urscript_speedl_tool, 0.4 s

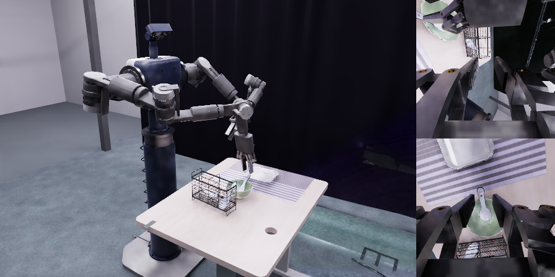R 189 656 1371, 17 97 15, 66 0 -75, 33. L 103 507 1437, -53 57 -63, -38 -82 -43, 30. Camera 781, 0 34 94, 100 0 0

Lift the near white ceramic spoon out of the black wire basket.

speedl(in_tool([-0.058, -0.004, -0.150, -0.12, 0.00, 0.52]), a=5) # right
rq_move(78) # right
speedl(in_tool([0.000, 0.000, 0.000, 0.00, 0.00, 0.00]), a=5) # left
rq_move(146) # left
